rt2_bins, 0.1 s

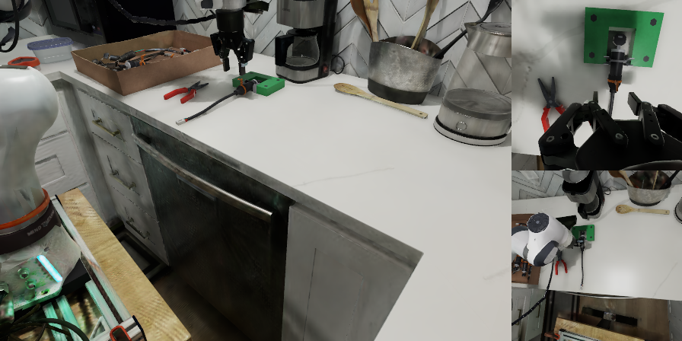R 617 143 82, 6 4 -100, 21 -98 -2, 50. Camera 37 -607 392, 54 61 -58, 75 -67 -2

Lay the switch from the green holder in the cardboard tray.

0 130 126 128 127 130 127 101
